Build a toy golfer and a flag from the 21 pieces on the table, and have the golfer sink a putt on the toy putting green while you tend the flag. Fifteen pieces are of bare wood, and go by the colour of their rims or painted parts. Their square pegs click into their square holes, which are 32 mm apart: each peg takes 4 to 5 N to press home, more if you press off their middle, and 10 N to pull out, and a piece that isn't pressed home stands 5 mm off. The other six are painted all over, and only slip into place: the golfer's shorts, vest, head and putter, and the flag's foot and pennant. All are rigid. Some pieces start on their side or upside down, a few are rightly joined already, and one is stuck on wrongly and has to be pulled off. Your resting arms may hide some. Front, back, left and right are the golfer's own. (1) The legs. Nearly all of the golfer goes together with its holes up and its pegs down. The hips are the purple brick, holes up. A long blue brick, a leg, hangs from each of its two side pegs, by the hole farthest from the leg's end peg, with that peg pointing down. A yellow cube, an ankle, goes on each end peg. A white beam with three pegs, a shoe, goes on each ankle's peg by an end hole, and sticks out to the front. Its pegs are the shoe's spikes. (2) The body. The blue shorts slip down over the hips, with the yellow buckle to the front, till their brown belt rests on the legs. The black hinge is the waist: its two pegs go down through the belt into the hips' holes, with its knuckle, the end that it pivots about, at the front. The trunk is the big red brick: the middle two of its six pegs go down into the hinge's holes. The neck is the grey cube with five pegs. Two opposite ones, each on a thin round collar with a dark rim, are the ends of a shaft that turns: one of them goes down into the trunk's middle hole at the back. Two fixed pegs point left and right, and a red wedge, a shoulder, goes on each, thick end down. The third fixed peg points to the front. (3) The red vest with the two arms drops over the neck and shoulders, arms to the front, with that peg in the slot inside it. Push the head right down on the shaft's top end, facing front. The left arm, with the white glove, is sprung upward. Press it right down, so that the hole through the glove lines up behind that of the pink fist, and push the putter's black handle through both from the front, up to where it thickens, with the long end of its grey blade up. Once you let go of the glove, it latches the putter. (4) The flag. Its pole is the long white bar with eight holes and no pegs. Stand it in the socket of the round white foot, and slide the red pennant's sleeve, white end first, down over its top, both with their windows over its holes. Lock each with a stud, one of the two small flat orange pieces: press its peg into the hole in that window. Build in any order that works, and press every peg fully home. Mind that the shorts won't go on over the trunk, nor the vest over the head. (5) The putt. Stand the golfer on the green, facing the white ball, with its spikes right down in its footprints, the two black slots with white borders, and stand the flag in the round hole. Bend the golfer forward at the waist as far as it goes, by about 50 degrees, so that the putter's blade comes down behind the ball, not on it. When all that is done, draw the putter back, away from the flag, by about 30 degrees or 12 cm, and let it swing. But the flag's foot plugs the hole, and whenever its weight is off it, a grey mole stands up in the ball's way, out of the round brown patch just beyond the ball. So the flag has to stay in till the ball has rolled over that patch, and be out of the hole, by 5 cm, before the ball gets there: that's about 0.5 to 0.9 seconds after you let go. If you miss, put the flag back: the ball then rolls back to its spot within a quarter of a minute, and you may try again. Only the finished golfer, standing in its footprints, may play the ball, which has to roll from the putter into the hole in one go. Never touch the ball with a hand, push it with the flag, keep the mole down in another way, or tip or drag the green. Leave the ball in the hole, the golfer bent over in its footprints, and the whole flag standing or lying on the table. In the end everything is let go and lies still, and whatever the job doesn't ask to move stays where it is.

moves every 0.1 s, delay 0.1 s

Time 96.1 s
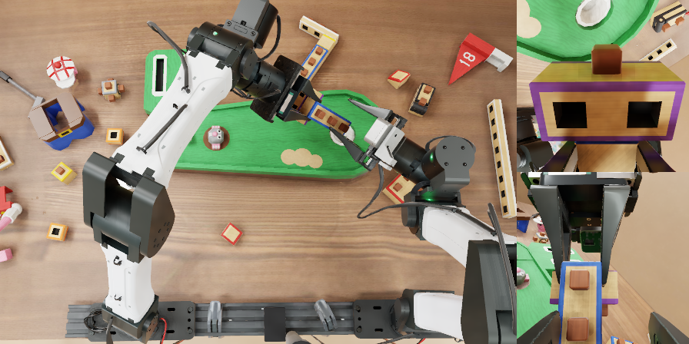C573 R535675332421501561555459572055 L523678334573567489550458575032

R499502511489510503500 L477532517497492506490
R498500512489511503500 L475525518497491505490
R499500513489512502500 L476519518498491504490
R500501513489513502500 L477516517498492503490
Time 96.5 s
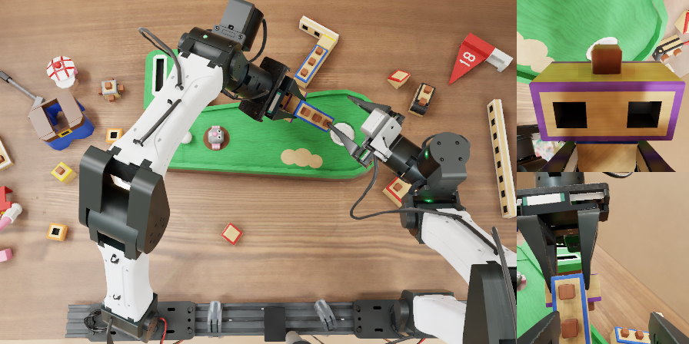C573 R534675333425506566560466572055 L517685338571570494547459578032

R501501513489513502500 L478514517498492503490
R502502514489513502495 L476503517500492501490
R502502514489513502495 L474494516501491500490
R502502513488513502500 L472486516501491499490
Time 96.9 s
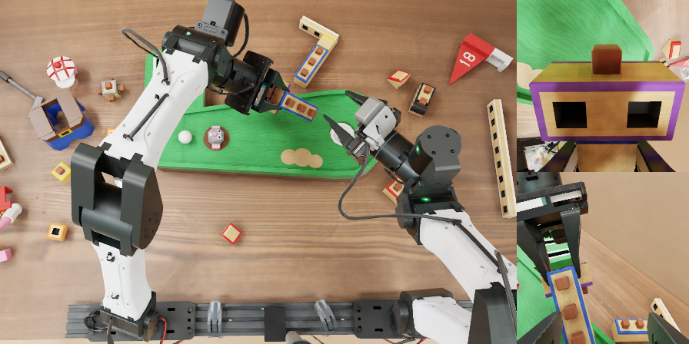C573 R533674336432513572568475569051 L509687345569572501541459582032

R501502512488513502500 L472477516503491498490
R501500513488514502500 L470469516505491496490
R501500514488515502500 L467462516506491496490
R502500515488516502500 L465456516507491495490
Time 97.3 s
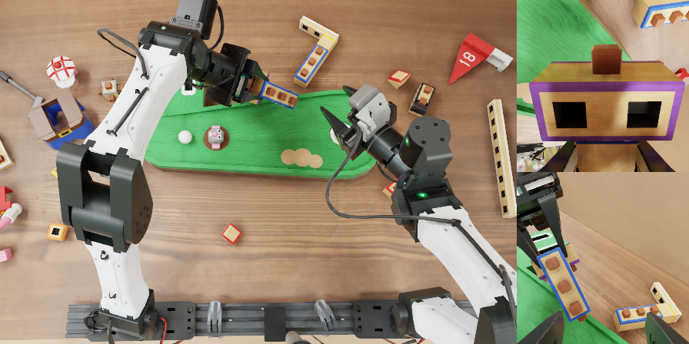C573 R531674339440522577575484564051 L499686350569572508533459585032

R503501512490514502500 L475458513507493495490
R504504512490513501500 L478459510508494495490
R503508511489513501500 L478461507507494495490
R501509512488512500500 L474461508507493495490
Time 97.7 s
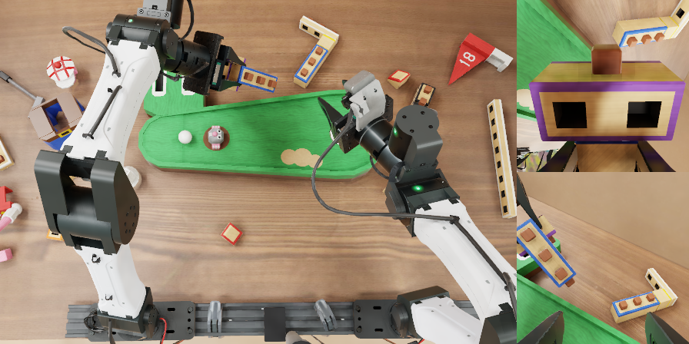C573 R531673342448529581582490556051 L490681354569571516525456586032

R500512513487513500500 L470461509507493495490
R500512514486514500500 L467460508507492495490
R500512514485515501500 L464458507508492496490
R501509514485516501500 L462456506509491496490
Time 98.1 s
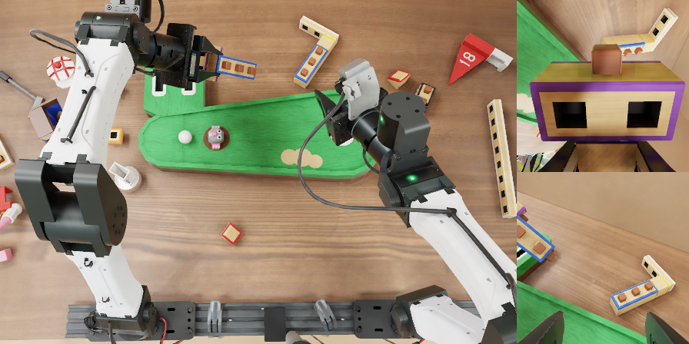C573 R530673344457539581587497548051 L478677357568569524515454588032

R502508512489513501500 L474460504509494496490
R502508512490513501500 L475460502509495497490
R501510511487513500500 L472460501509494497490
R499510512486514500500 L464458501509492497490
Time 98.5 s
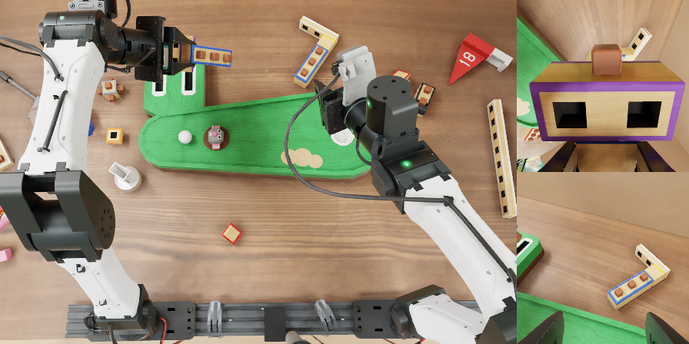C573 R529672347465547581592502538051 L468672359566568532507451587032

R500508511490512500500 L472461501509494497490
R501508511490513500500 L473460499509494498490
R501510510488514500500 L472460497509494498490
R499509512487515500500 L465457496510493498490
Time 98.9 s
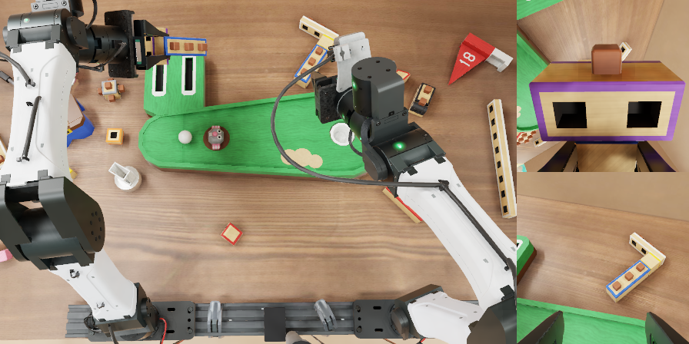C573 R528671350473555579596506528051 L457667360563566540499449586032

R500509510490512500500 L473461496509494498490
R500509511490512500500 L474460494510495499490
R500510510488513499500 L473460492510494499490
R497509513487514500500 L466458491510493499490
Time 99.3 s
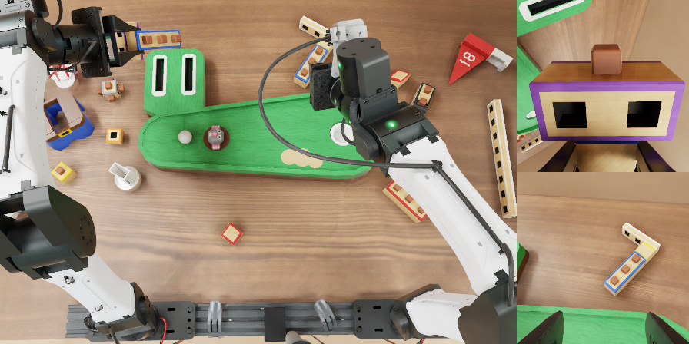C573 R528669352480562576598509518050 L448662360560565547492446584032

R498509510491511500500 L474461492509494499490
R498509512489514500500 L488468494508498500490
R498510512485517499500 L501474496507501499490
R495512517484519500500 L504477497506502499490
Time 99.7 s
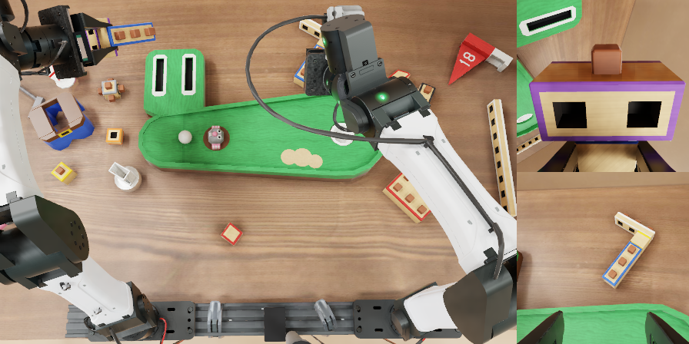C573 R527668355489573568599511504050 L439658358556563554485444581032

R495517518484521500500 L504478497506502499490
R496531518483522500500 L504479497506502500490
R495544519483522500500 L504479497506502500490
R497540513488516500500 L504479497506502500490
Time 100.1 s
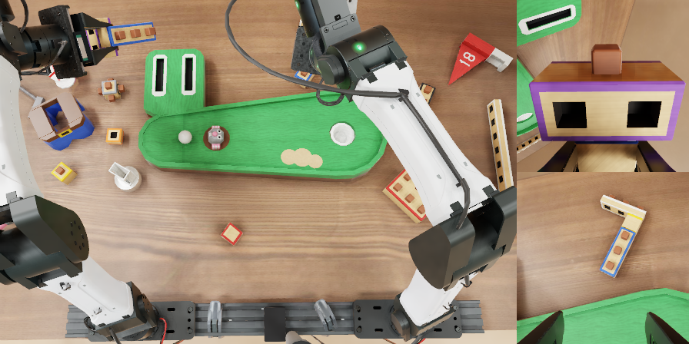C573 R524672360500584555598511483050 L439658358556563554485444581032

R498544510489515500500 L504479497506502500490
R499545508488514499500 L503480497506502500490
R498548510487515499500 L503480497506502500490
R500557510485515499500 L503481498505501500490
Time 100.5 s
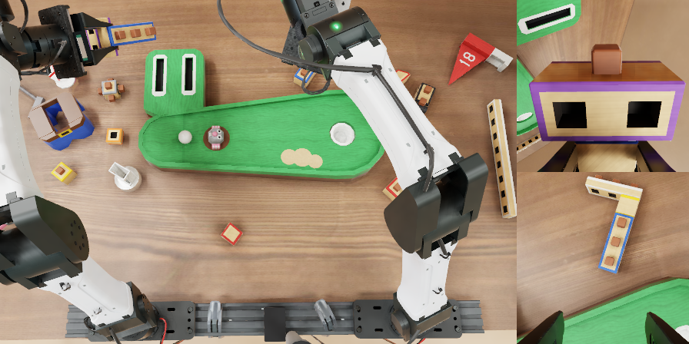C573 R523681364505589545595510470050 L439658358557562554486443581032

R501559511485516499500 L503483498504501500490
R500554509486515499500 L503484498504501500490
R500550508488513499500 L502485498504501500490
R501546506489512499500 L502486498504501500490
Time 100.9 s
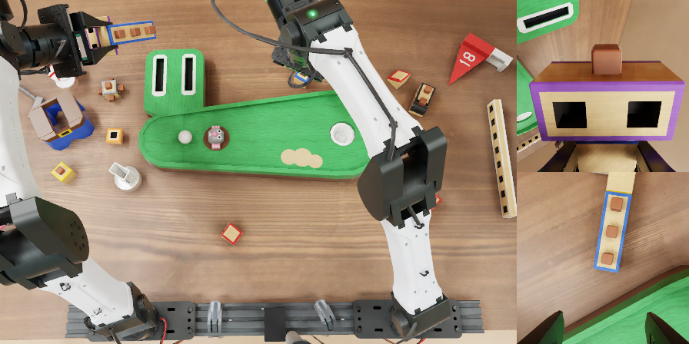C573 R521693367509594534591506459050 L439657358557562554486443581032

R503542505490510499500 L502486498504501500490
R504537503491509499500 L503486498504501500490
R506534502493507498500 L503486498504501500490
R506531501494505498500 L503486498503501500490
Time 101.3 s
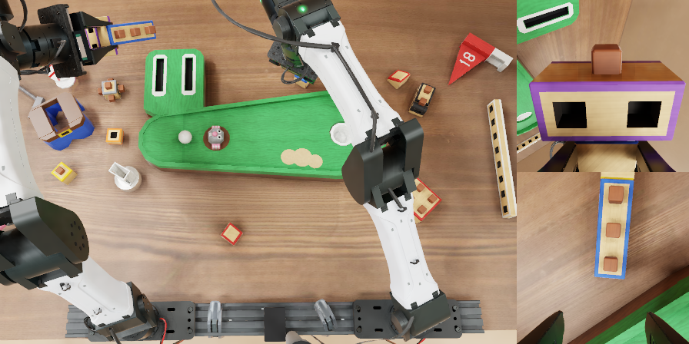C573 R520701369511596527587504451050 L439657358557562554486443581032

R507530500494504498500 L502486498503501500490
R507529501494504498500 L502486498504501500490
R508530501494503498500 L502487499504501500490
R508531499494503497500 L502488499503501500490
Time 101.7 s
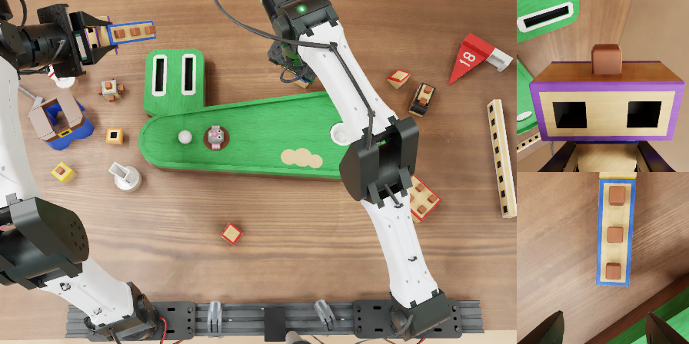C573 R520704371511596526585504448050 L439657358557562554486443581032

R508531498494503497500 L502488499503501500490
R507529498494503497500 L502488499504501500490
R507529497494502497500 L502488499503501500490
R507527497494502497500 L502488499503501500490
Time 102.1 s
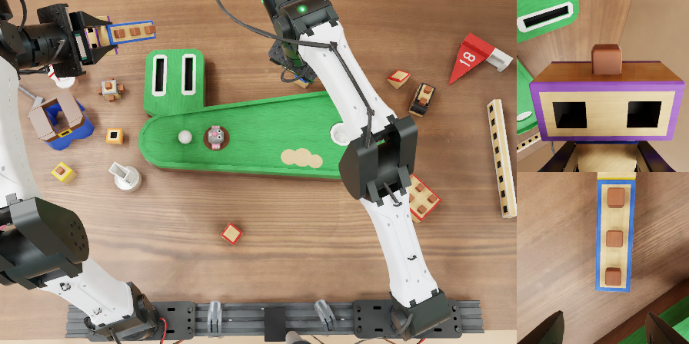C573 R520706371511596525585504447050 L439657358557562554486443581032

R507524496494502497500 L502488499503501500490
R507524496495502497500 L502488499503501500490
R507524496495502497500 L502489499503500500490
R507524495494502497500 L502489499503500500490
R508524494494501496500 L501489499503500500490
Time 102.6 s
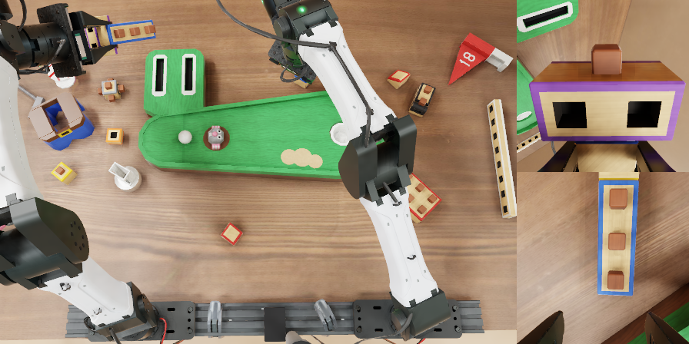C573 R520706372510596526585505447050 L439656358557562554486443581032

R508523494494501496500 L501489499503500500490
R508523494494501496500 L501489499503500500490
R508523494494501496500 L501489499503500500490
R508523494494501496500 L501489499503500500490
R508523494494501496500 L501489499503500500490
R508523494494501496500 L501490499
R507523494494501496500 L501493500
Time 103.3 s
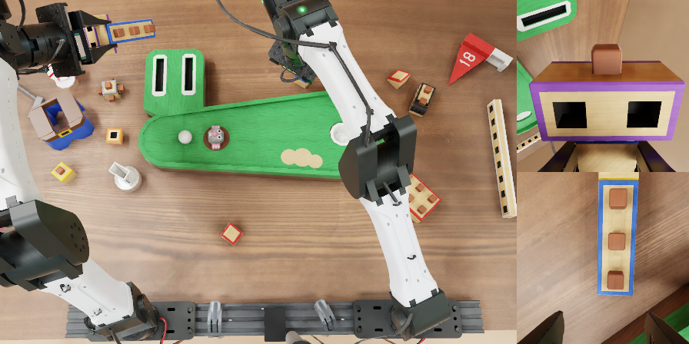C573 R520707371511596525585504447050 L439655358556561555486441580032

R506520495495501497500 L501496500
R505512496497501498500
R504505498
R502501500
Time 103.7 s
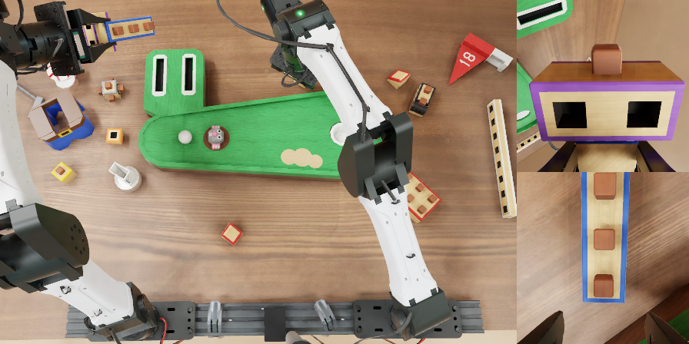C573 R522712370513597520584500446050 L440654358556561556486440579032

hold
hold
hold
hold
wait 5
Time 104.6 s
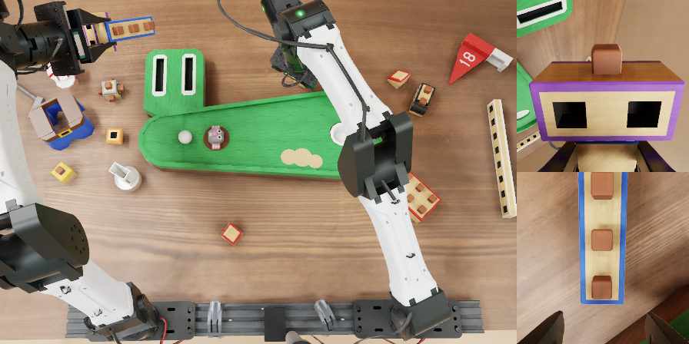C573 R522712370513597521584500446050 L440654358557561556486440579032

hold
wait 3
R502509502
R502516505500500499500
R504521504
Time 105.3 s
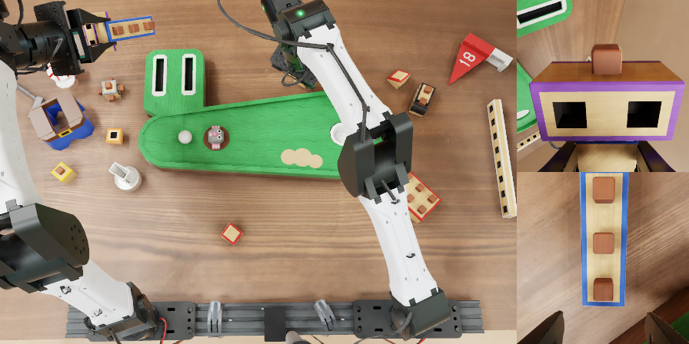C573 R522712371513597522584501446050 L440654358557561556486440579032

R504522502498499498500
R504520501
R504518499
R504517498
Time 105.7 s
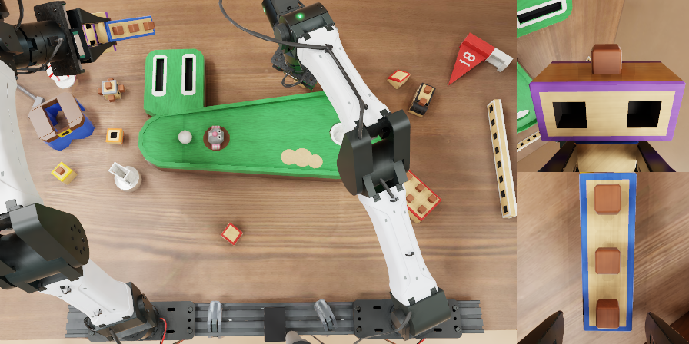C573 R522717373514596523583501445050 L440654358557561556486440579032

R504517498498499498500
R503515499
R503515498498498499500
R502512497
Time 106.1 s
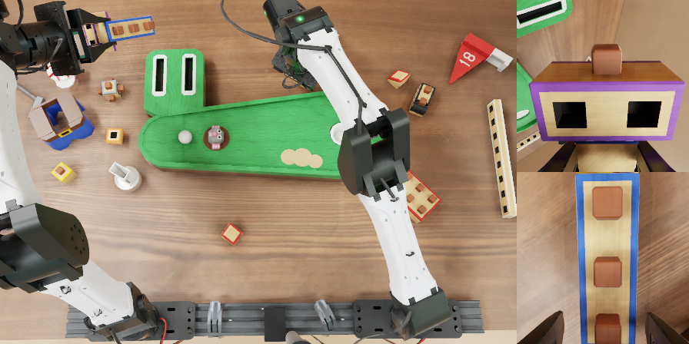C573 R523719374514596523583501445050 L440654358557561556486440579032

R502508496498499500500
R501506497
R500505496
R500503497
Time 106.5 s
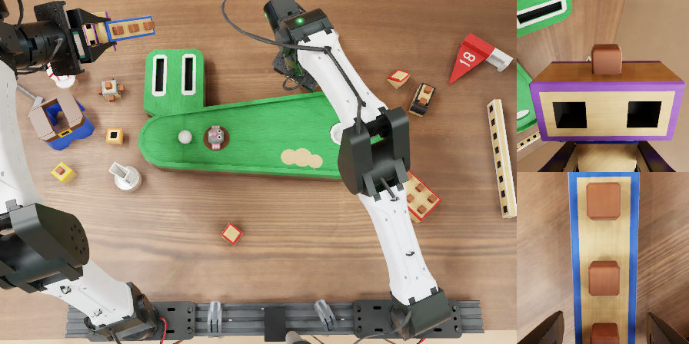C573 R523720374514596522583500445050 L440654358557561556486440579032

R500503497
R500503497
R500503497
R500503497
R500501498
hold
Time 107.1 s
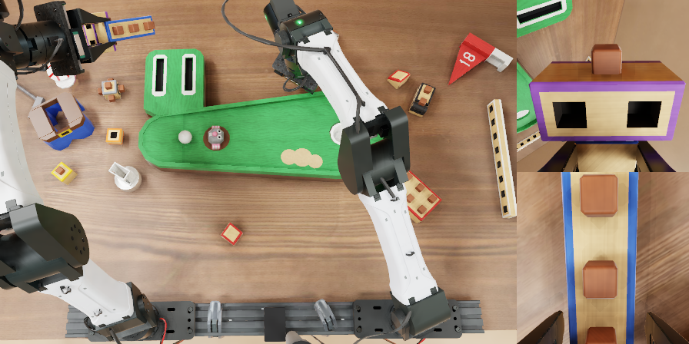C573 R523722373515597522583500445050 L440654358557561556486440579032

R499498498
R499498498
R499498498
R499498498
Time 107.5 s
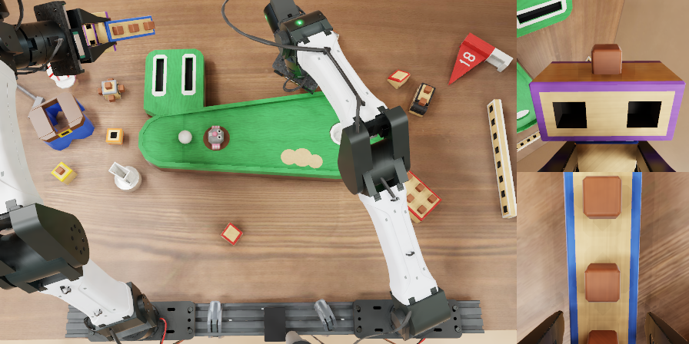C573 R523722373515596522584500445050 L440654358557561556486440579032

R499496498
R498495498
R498496499
R499496499
R498496500
R499496500
R499496499
R498496500
R498496500
R498496500
R498496500
R498496501
R498496500
R498496500
R498496500
R498496501
R498496500
R498496500
R498496500
R498496500
R498496500
R498496500
R499496499
R498496500
R498497499
R498496500
R499496499
R498496500
R498496500
R499496500500500501468
R498496500500500501468
R498497499500500501485
R498496500500500501488
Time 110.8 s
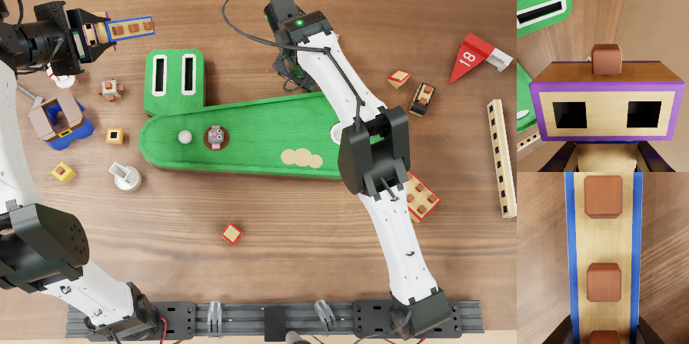C573 R523722373514597522584500445031 L440654358557561556486440579032

R499497499499500501488
R499496499500500501488
R498496501 L504500499501502503490
R499496499 L508500497503503507490
R499496499 L510500495504504511490
R499497499 L512500493504506514490
R499496499 L513505489504507518490
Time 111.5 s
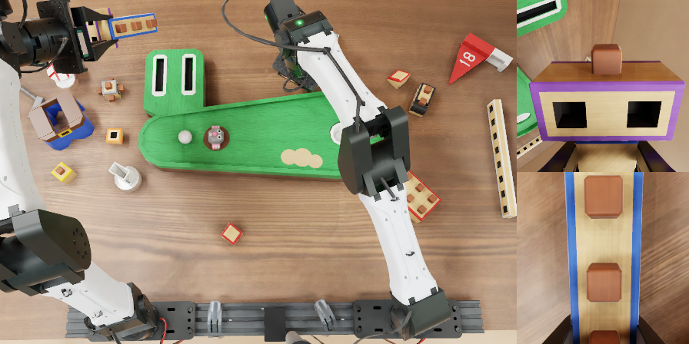C573 R523722373514597522584500445031 L443650357554561557492435576032

R499496499 L512510488505507521490
R499496499 L513513485505508524490
R499497499 L512514485506508525490
R499497499 L511519485505508526490
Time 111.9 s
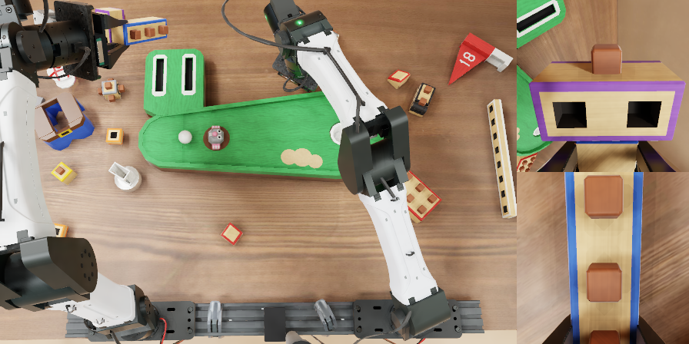C573 R523722373514597522584500445031 L448649354548565558509430571032

R499497499 L510524486505508527490
R499496499 L509529486504507527490
R499496499 L508531486504507528490
R499496499 L507531486504507528490
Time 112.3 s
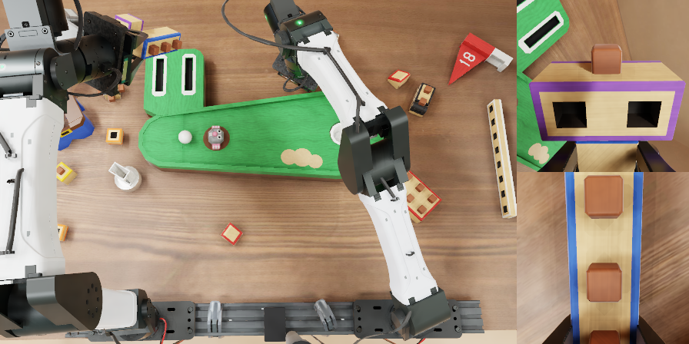C573 R523722373514597522584500445031 L456653349537570561535429561032

R499497499 L507530486504507528490
R499497499 L506531486505506528490
R499497499 L506531486505506529490
R499497499 L505531486504505529490
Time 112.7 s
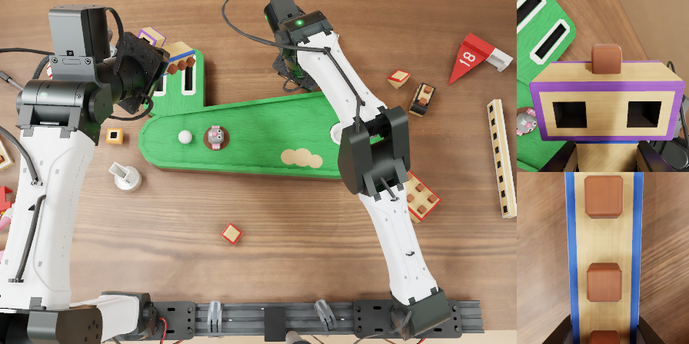C573 R523722373514597522584500445031 L462658344527571564556434550032

R499497499 L503530487504505530490
R499497499 L503530487505505530490
R499497499 L502530487505505530490
R499497499 L502530486505505530490
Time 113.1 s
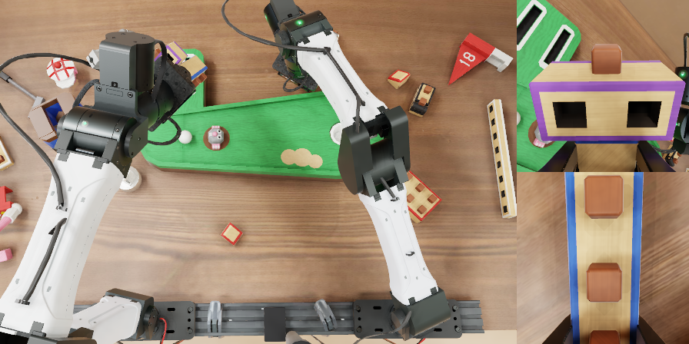C573 R523722373514597522584500445031 L469663340517570569574445538032

R499497499 L502529487505504531490
R499497499 L501529486505504531490
R499497499 L501528487506504531490
R497482499500499502490 L499527487506504531490
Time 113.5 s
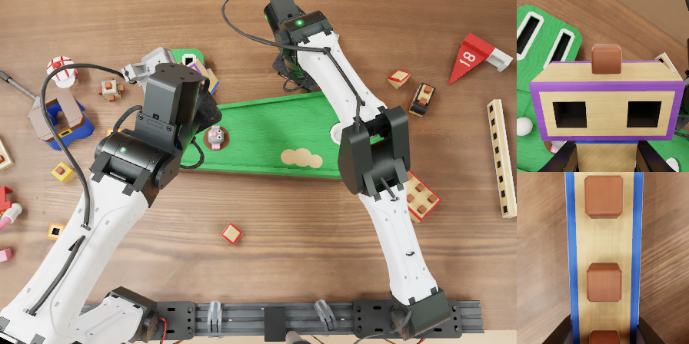C573 R523722373514597522584500445031 L474668336509568573587458527032

R495467499500498503490 L499526487506503531490
R494466503502499504490 L494521491504501525490
R491463506505497507490 L494522491504501525490
R493466495501495507490 L496523491505501526490
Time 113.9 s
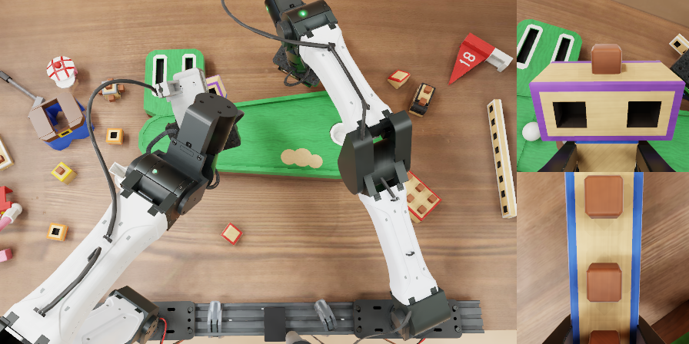C573 R522714372511597520584502446031 L479672333501562578596477517032

R494466493500494506490 L496524491503501524490
R491455488502491510490 L496526490503502526490
R487446486503488515490 L498529490504502528490
R488449488504490513490 L497528491502501526490
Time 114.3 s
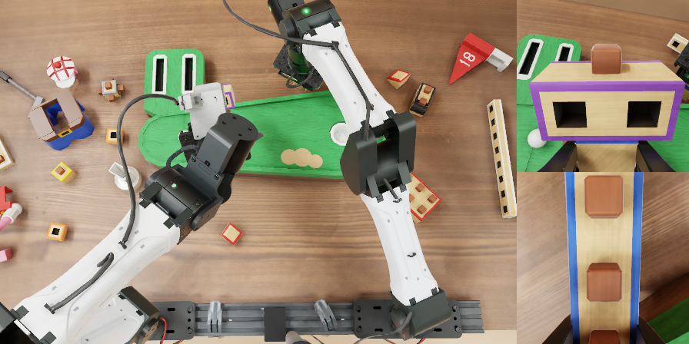C573 R522710365504599512588503452031 L483675330497556583599491509032

R487451486504489514490 L495528491502501526490
R487459479502487515490 L495525491504501526490
R488466478500488514490 L496524490503501525490
R487461476502487515490 L496527490503501527490
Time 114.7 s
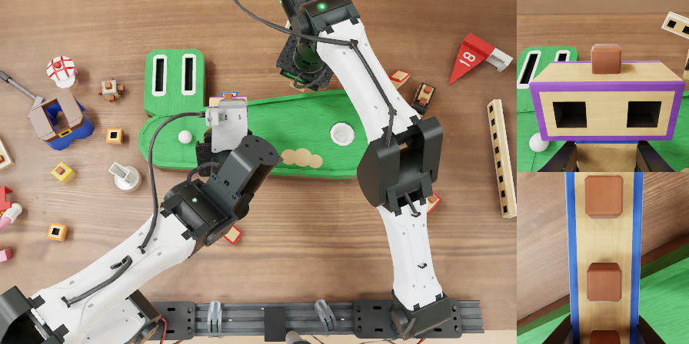C573 R519699359490599510591513460031 L487679327494550586600506503032

R486458473503486517490 L497527490504501527490
R487459473503487516490 L496527490504501527490
R487458472504486517490 L495530489504501527490
R487460470504486517490 L495531489505501528490
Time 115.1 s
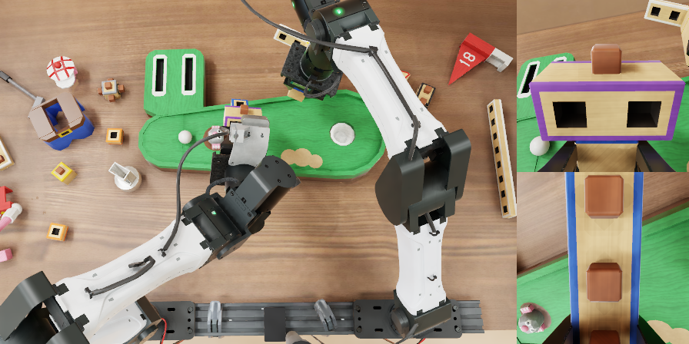C573 R517691349476597507592525470031 L491683325492543590598520499032

R488464470503486516490 L495533488504501528490
R488463469504486517490 L494534488503501528490
R488464467505486518490 L494534488504501528490
R489465467505487518490 L494533488504500527490
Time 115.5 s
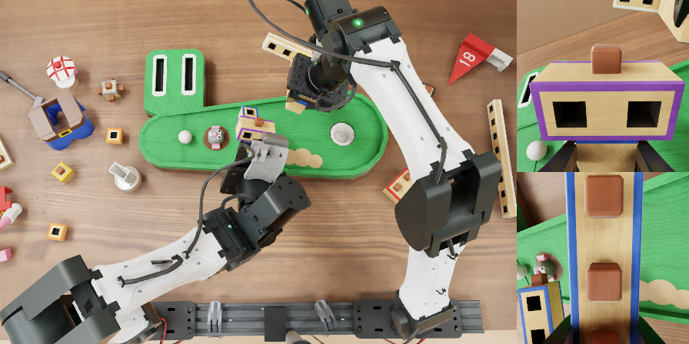C573 R516684340464593503591536479031 L495688323492536593594533495032

R489466467505487518490 L492531488503500527490
R490468468505487517490 L490525490503499524490
R490472471505488516490 L489520491503498522490
R491475477505490514490 L488519492502498520490
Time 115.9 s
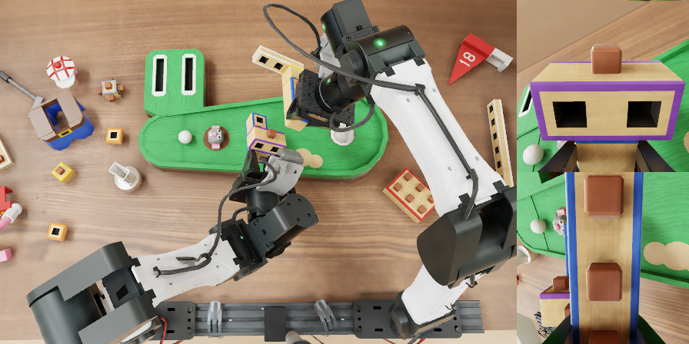C573 R515677327450586499586550490031 L499693321492530595588546493032

R492481487505493511490 L490513493502497517490
R493486495504495508490 L491508495502497514490
R494489499504496506490 L493505497502497512490
R495490500504497505490 L493505498502496510490
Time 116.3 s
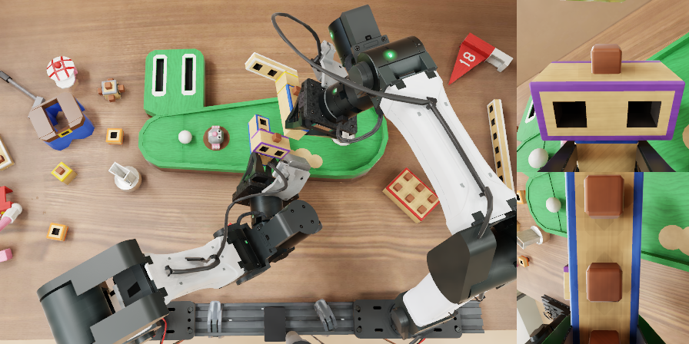C573 R514675324445583497583555494031 L500693320492527596585552492032

R496490500503498504490 L493504498501496509490
R496490500503498504490 L494501499502496508490
R496490500503498504490 L494498500502496507490
R496490500503498504490 L495496500502496507490
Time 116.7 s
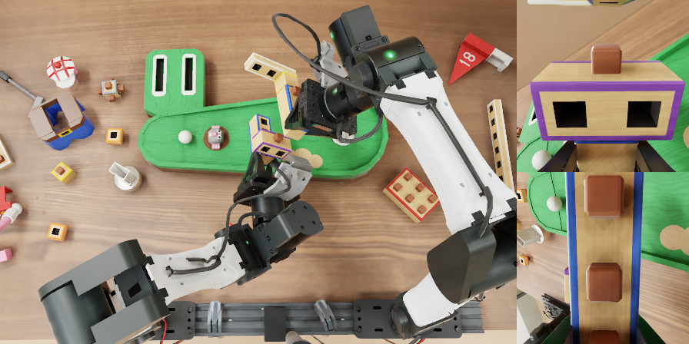C573 R514675324444583497583555494031 L501692320492526596584554492032

R496490500503498504490 L495495500502496506490
R496490500503498503490 L494497499502496506490
R496491501503499503490 L493499499502496505490
R497492501503499502490 L492499499502496505490
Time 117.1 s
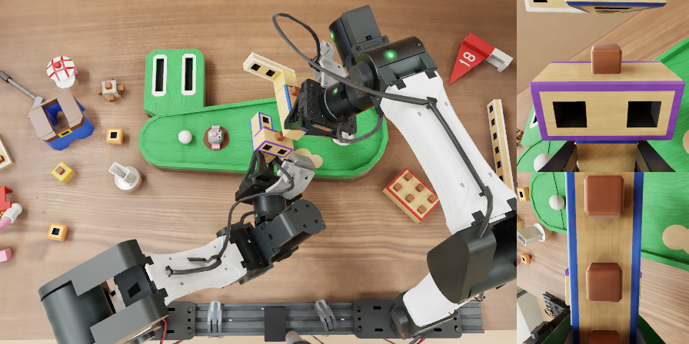C573 R514675324444582497583556495031 L501691320492526596584554493032

R498492501503499502490 L492499499501496505490
R498492501503499502490 L492500499501496506490
R498492501503499502490 L492499499502496505490
R498492501503499502490 L493498499502496504490
